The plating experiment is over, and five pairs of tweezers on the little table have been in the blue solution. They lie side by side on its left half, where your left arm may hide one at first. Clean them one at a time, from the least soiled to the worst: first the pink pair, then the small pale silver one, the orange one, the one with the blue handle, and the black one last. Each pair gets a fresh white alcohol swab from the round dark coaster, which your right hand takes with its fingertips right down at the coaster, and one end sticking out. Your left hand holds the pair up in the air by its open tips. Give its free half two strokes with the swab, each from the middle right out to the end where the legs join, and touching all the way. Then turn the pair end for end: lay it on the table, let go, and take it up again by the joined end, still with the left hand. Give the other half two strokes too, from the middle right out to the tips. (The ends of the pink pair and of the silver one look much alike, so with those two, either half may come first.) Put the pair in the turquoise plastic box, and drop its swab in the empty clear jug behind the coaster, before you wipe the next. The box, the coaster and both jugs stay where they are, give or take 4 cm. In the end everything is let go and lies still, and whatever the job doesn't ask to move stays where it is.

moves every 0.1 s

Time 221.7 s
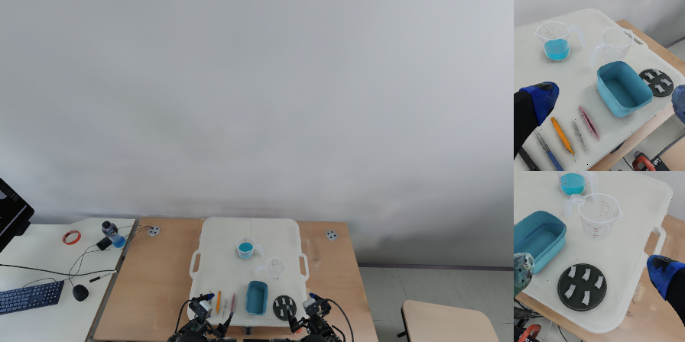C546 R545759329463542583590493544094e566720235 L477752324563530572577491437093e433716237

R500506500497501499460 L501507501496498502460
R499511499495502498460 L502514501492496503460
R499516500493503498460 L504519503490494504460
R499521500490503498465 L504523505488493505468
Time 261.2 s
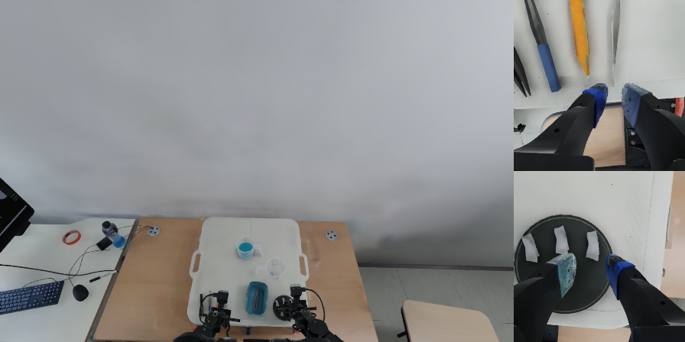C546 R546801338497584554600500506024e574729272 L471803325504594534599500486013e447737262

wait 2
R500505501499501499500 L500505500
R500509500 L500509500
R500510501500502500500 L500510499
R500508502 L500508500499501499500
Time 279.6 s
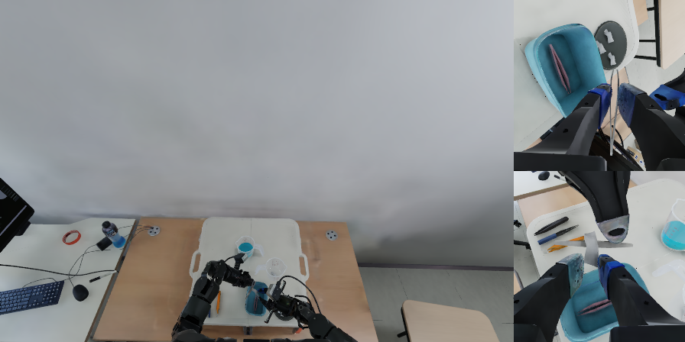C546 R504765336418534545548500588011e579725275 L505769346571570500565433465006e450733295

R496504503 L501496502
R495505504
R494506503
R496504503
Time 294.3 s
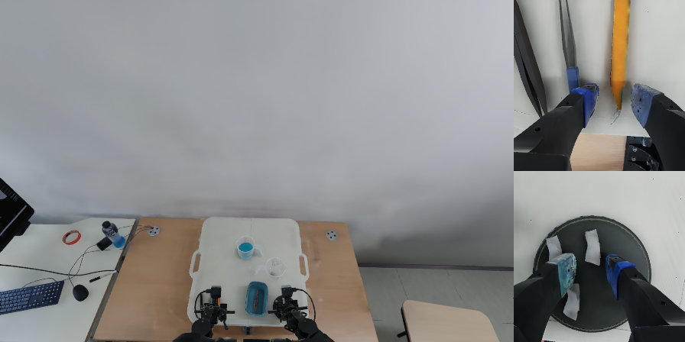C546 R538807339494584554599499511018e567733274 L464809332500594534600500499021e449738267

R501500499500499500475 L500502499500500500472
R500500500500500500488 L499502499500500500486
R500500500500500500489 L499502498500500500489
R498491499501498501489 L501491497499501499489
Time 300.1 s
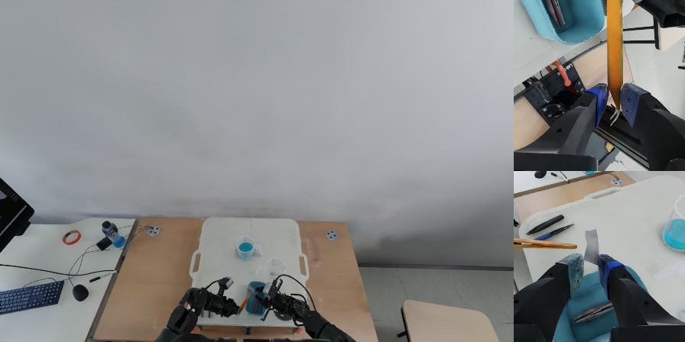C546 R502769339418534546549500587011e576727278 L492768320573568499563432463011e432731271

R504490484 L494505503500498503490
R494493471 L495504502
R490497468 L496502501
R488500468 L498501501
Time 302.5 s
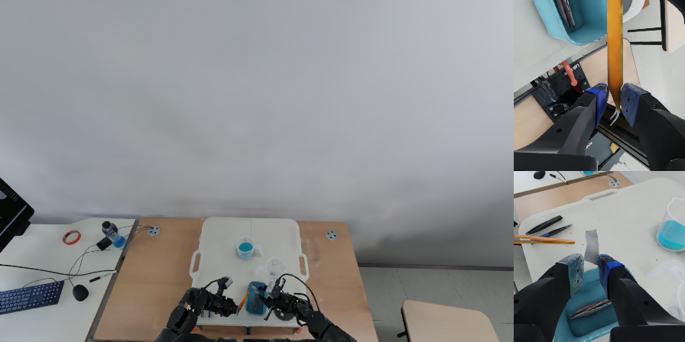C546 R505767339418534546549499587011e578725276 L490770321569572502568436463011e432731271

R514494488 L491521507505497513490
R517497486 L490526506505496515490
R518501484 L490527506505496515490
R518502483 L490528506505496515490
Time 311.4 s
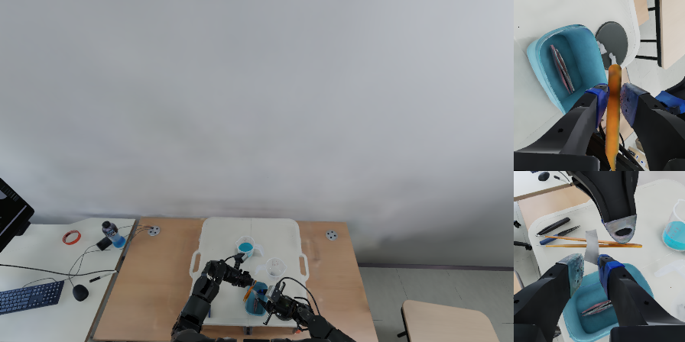C546 R504765335418533546549500587011e579725274 L505770346571570500566433465010e449733296

R496504503 L502496502
R495506503 L501498502
R495507503 L500498501
R496504502 L501498501
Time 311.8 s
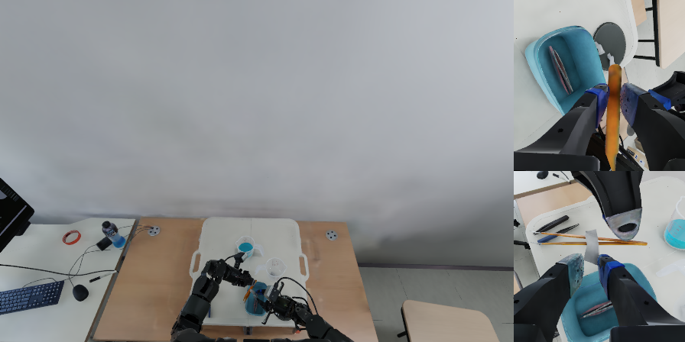C546 R502767336418534546549500587011e577726275 L505769346572570500565433464010e449732296

R496504502 L501498501
R496506502 Le494496503
R496505503 Le494496503
R498503502
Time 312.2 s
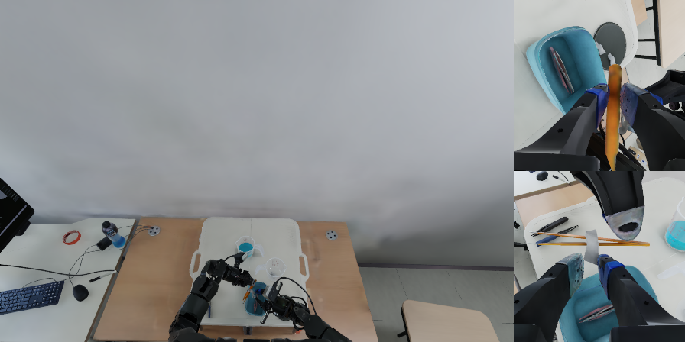C546 R501768337418533546549500587011e576727275 L505769346572570500565433463010e448732297

R499502501
hold
hold
R494502491
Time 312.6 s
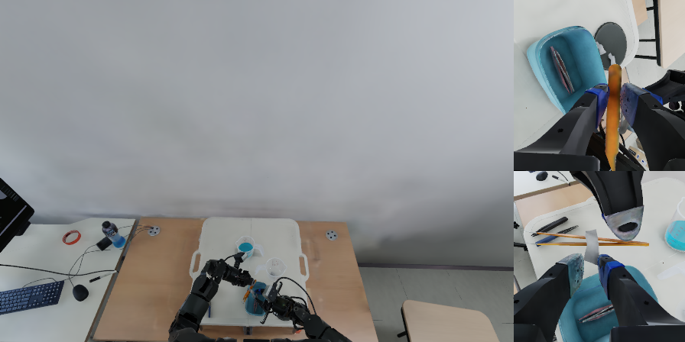C546 R501768337418533547549499587011e576727275 L505769346571570500565433464010e448732297

R489503483
R486504477
R485506474
R485506474497498500490 L502498501
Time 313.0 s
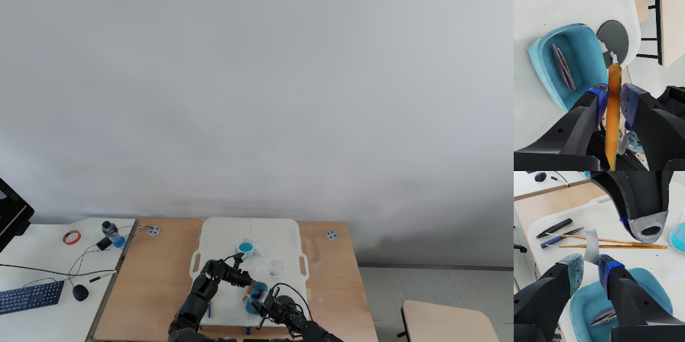C546 R497768332419532549551498586011e575728273 L504770346571571499566434464010e447731297

R485506474497498500490 L502497501
R485508477497498499490 L503497501
R486510481497498499490 L503498501
R488509481497498499490 L503497501
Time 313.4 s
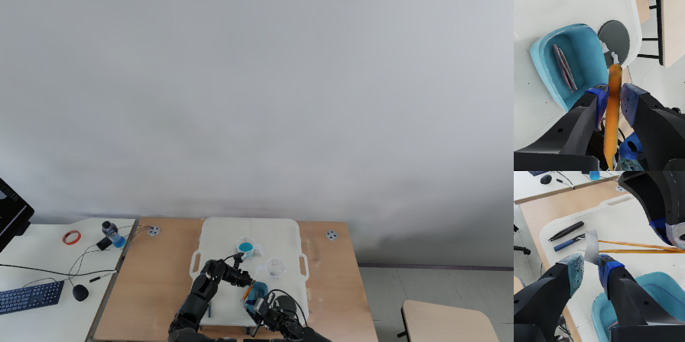C546 R492769326418531548550498586011e574729270 L504770346571571500566434464010e447731297

R489509479497498499490 L503497501
R500500482497499498490 L502499499
R509486488 L494506499499500503490
R517487505 L495505499499500503490
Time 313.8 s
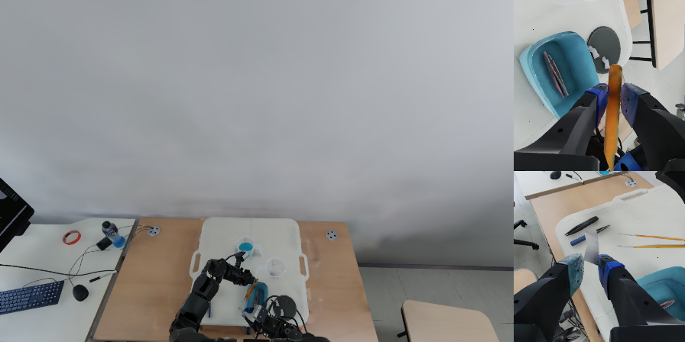C546 R492768319417534545548501588011e575728268 L506768347573568500563432463010e448731297

R521493522 L496504499
R518496526 L497503499
R517498529 L498502499
R517499531
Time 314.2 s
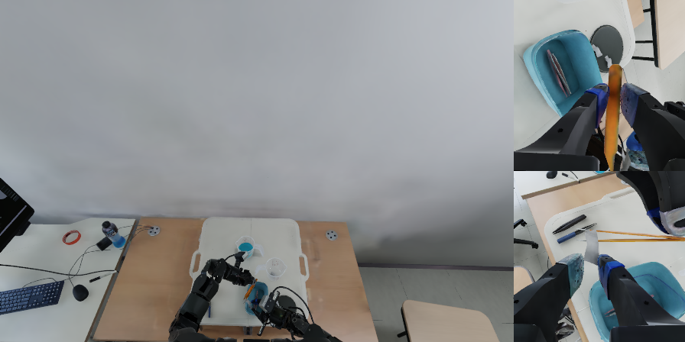C546 R499767328417535545548502588011e578726271 L506768347572569500564433463010e448731297

R516499527
R508501519
R502504513e493506504
R496506510
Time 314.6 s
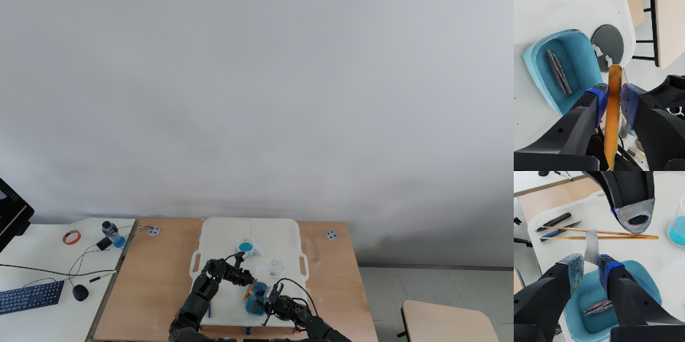C546 R502768335418535545549501587011e577727274 L505768347572569500565433463010e448731297

R493506507
R490505494
R489503484 L502499500
R487503478 L503498500
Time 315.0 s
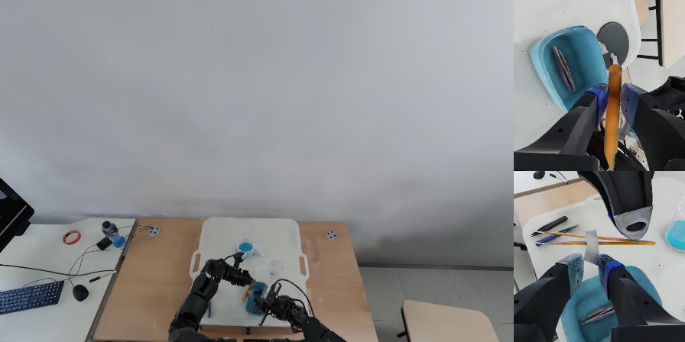C546 R499769335419533548551498586011e575728273 L504770347571571499566434464010e447731297

R485505475 L503498500
R485505476 L503497501
R485506474498498500490 L503497501
R485508476497498500490 L503497501
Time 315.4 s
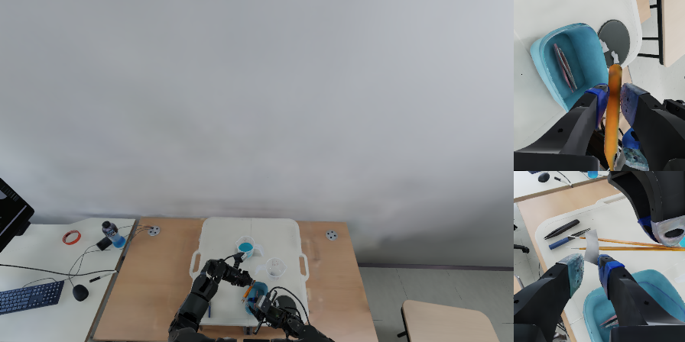C546 R495768329419532549551498586011e574729270 L504770346570571499566434464010e447731297

R486510480497498500490 L503497501
R487510481497498499490 L503497500
R489510479497498498490 L503497500
R500500481497499498490 L502499499
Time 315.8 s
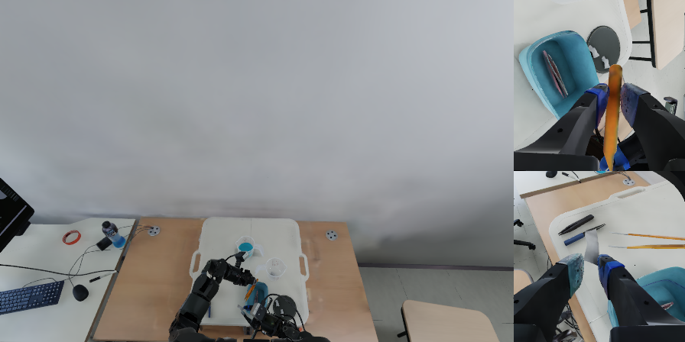C546 R490771322418534546549500587011e573730268 L507767347574568500563431464010e448731297

R510485487 L493506500500500503490
R518490501 L495509502504495508490
R522500515499501498490 L498511503508491512490
R525505525498502496490 L503509499509492511490
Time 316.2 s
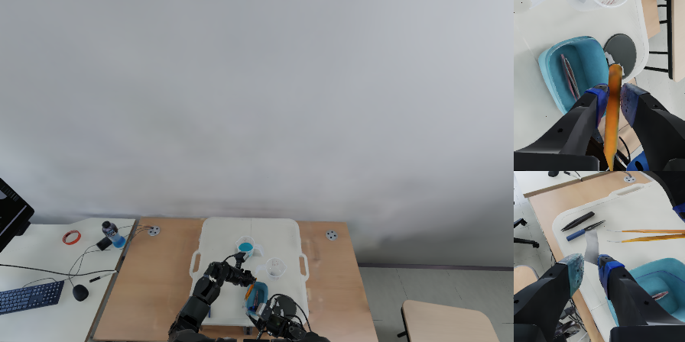C546 R495769321418535545549502587011e576727267 L505770348566574509572440465010e447732295

R526504530499503496490 L504509497508493510490
R525504527500503496490 L503508499507494508490
R525505526499502496490 L504507499507494507490
R526505528499502497490 L503508500508493509490
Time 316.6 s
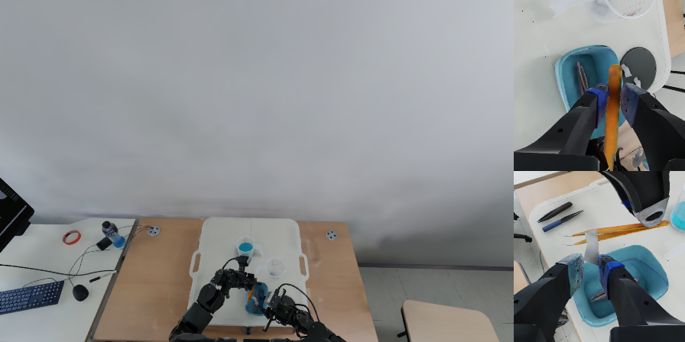C546 R506771332421540547552502585011e579725271 L506773350553581527584456468010e448734291

R525504528499503497490e500500508 L505508498507495508490
R525504527499503496490 L505508498506495508490
R526504528499503497490 L503508499507493509490
R524503527499502497490 L504507498507494508490
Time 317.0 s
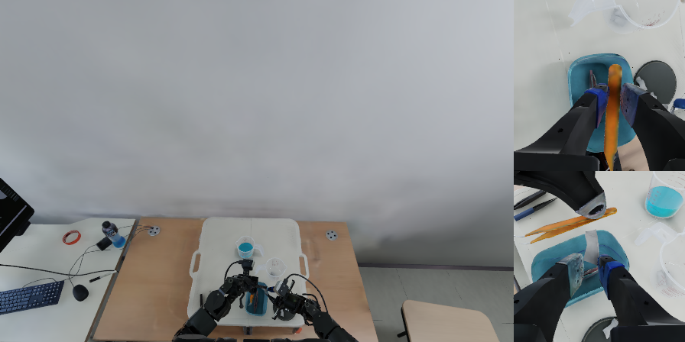C546 R516773342425545548554501584011e579725275 L507776350539583540591470473010e451736289

R525503528499502497490 L504508498507494508490
R525502529499503497490 L503508500507493509490
R523502528499503497490 L504508498506494508490
R522502528499502498490 L503509498506494508490
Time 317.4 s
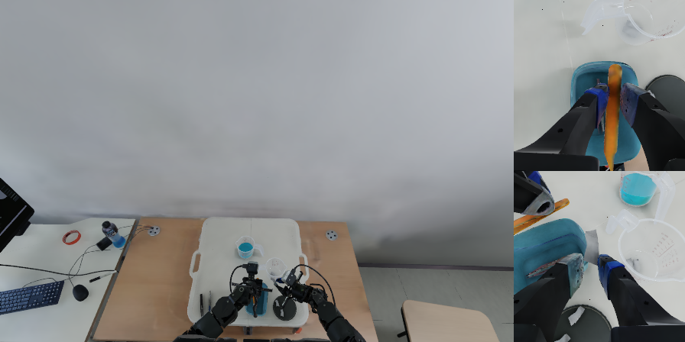C546 R526775351428549549557501582011e578724281 L508777351525581553597483480010e455737287

R524503529499503498490 L501510498507494509490e521507486
R523502527499503498490e499492523 L502510498506494508490e523507484
R517506529499503497490e494493528 L503517496504494506490
R514512531498502495490 L501520500505494507490
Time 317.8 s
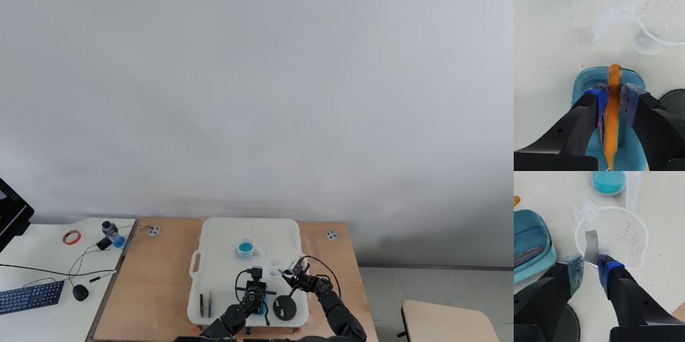C546 R535778362432553551560501580011e576722289 L509781352512577562599495488010e463739283

R509510529498503496490 L501520498503495507490
R496509518499502498490 L502522497501498504490e518501490
R489509510499501499490 L500523498e515501490
R487509505499500499490 L497523496
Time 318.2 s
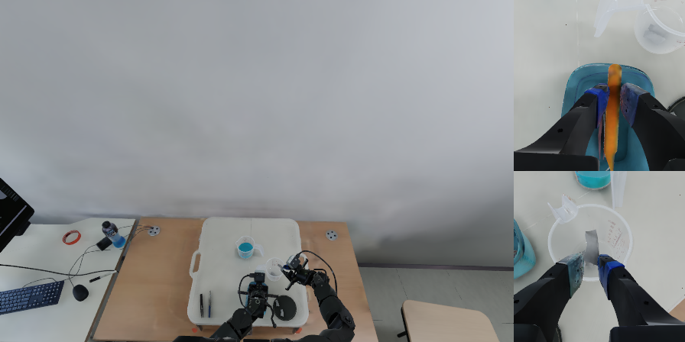C546 R534782368435556551562501578011e570723296 L509789352506576565600500491010e469740280

R490506505500501499490e494498509 L497518497
R493505505e496497509 L500514498
R494505503499500498490 L500512498
R495504504 L499511499
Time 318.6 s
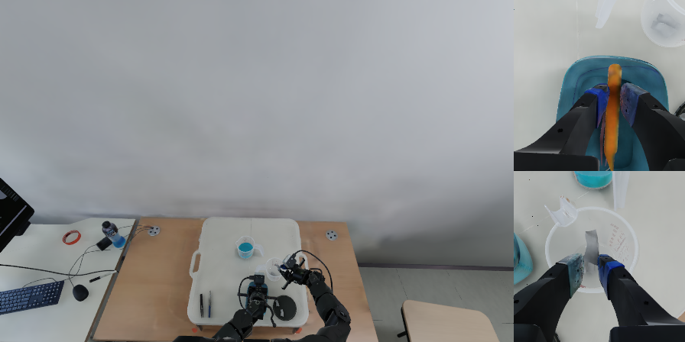C546 R531784370436558551563500578011e568723299 L509794351506576565600500491010e471739280

R494503503 L499509499
R495503503 L499509499
R495503503500501499490 L500509500
R496501503 L499506500
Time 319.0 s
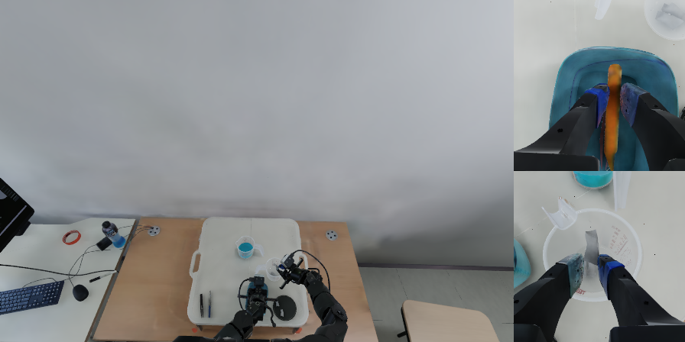C546 R530786371437559552564500577011e566724300 L509797351506577564600500491010e472739280

R497500501 L499502501
R498499501e500496504
R498499501e500496504
hold
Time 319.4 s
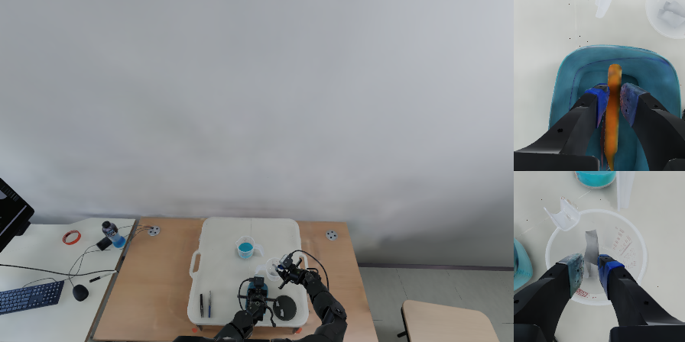C546 R529786370437559551563500577011e566723301 L509798351506577564600500491010e472739280

R500499502
hold
hold
hold
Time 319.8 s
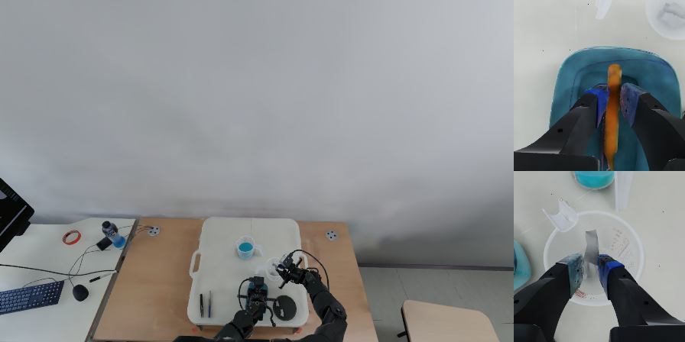C546 R529786371437559551563500577011e566723301 L509798351506577564600500491010e472739280

hold
hold
hold
hold
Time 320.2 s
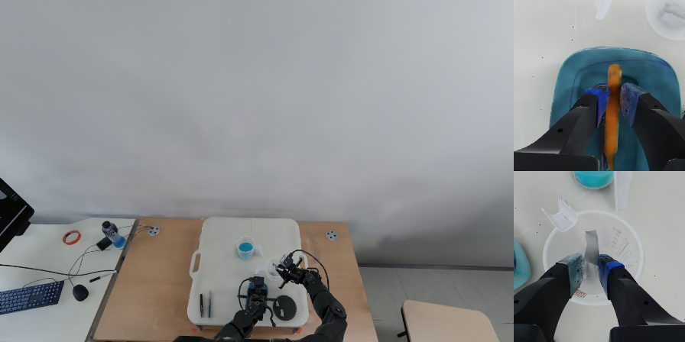C546 R529786371438559551564500577011e566723301 L509798351506576564600500491010e472739280

R500500500500500500514 L500500500500500500518
R500500499500500500514 L500500500500500500518
R500500499500500500511 L500500500500500500513
hold
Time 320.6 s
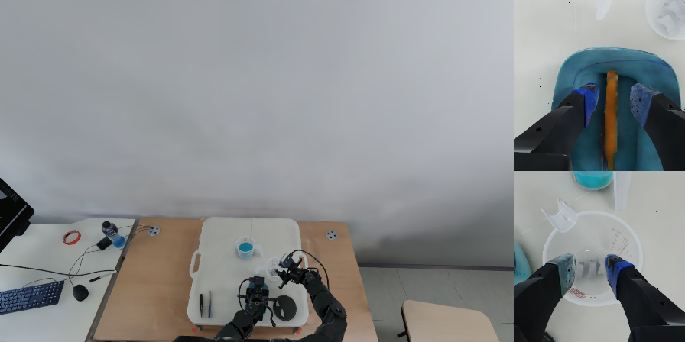C546 R529786371438559552564500577024e566723301 L509798351506576564600500491027e472739280

hold
hold
hold
hold
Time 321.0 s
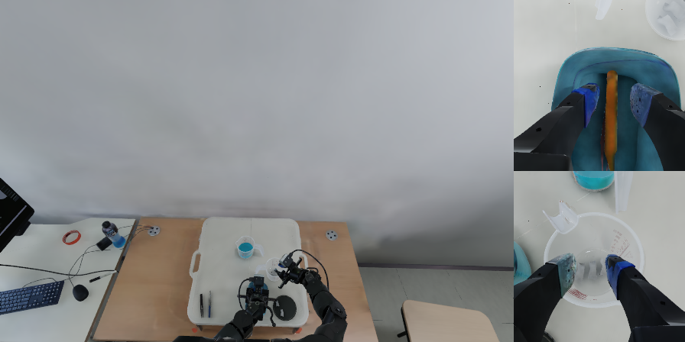C546 R528786371437558552563500577024e567723300 L509798351506576564600500491027e471739280

hold
R506497489498504499500 L499488500
R511494477497508499500 L499476500
R513495465495511499500 L490471500500500500500
R510498461494512498500 L482474497498500500500
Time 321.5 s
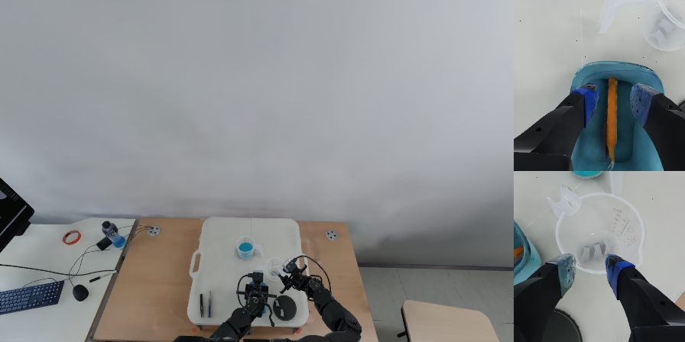C546 R533783365445561557572501569024e575722292 L508790352507577564600499491027e469740280

R505498465495509499500 L479479496498499500500
R503500469495509499500 L475489496497498499500
R503501471495512498500 L468499495495497500500e487501488
R500502473495510498500 L466503495495497501500e490501487
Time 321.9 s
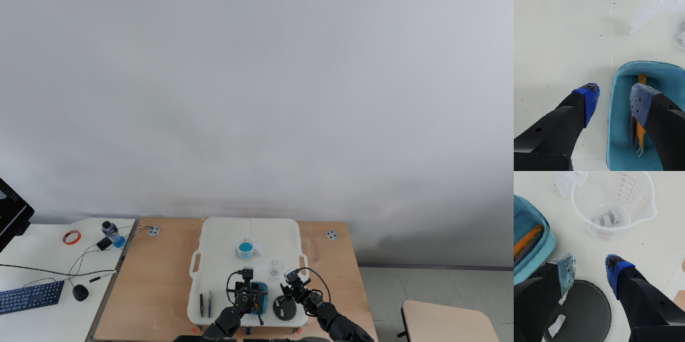C546 R535783352458567561584503555024e582720281 L496785351505580560600499493027e460740278

R498503472495510499500 L467503494495497500500
R499504472495512499500 L464504494494497500500
R498505473495510499500 L466504495495497500500
R498505473494510498500 L467503495495498500500
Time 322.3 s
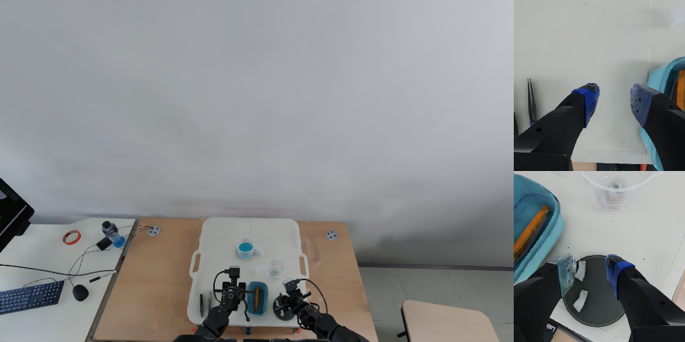C546 R535784342470572563592504540024e583719276 L483785350503584555600499497027e454739276

R499504472494512498500 L465504494494498500500e489498492
R497504473495510499500 L466503495495497501500e492499492
R498508476495510499500 L467504494495496500500
R498511478495512499500e490512484 L464504494495497500500
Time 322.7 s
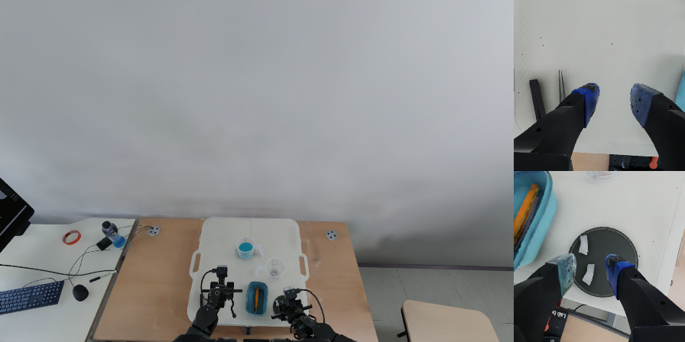C546 R536786333483576562597502524024e583721272 L470786349501587549600498501027e450739274

R496511481495511500500e488514483 L465504495495497501500
R495515484494511500500 L469512495494497501500
R498518489495512498500 L473518495493497500500
R498518491495511498500 L473519495493497501500
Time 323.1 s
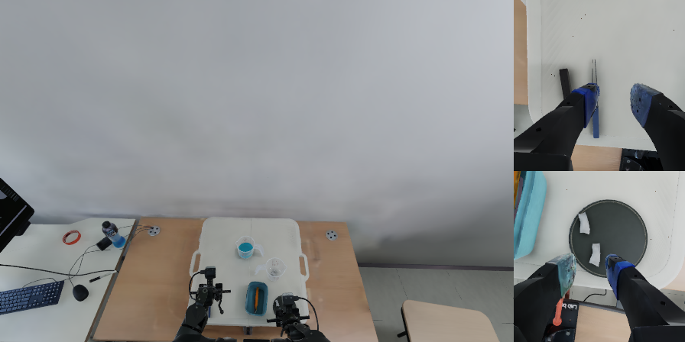C546 R535792328494580559600502507024e577726267 L458792347500591541600499504027e446737274

R498511494497506499500e486511488 L484509500497498501500
R499511497498504500500e485511487 L493511500498499501500
R500514497497506500500 L498515500498499500500
R500514496496506500500 L499516498497499500500
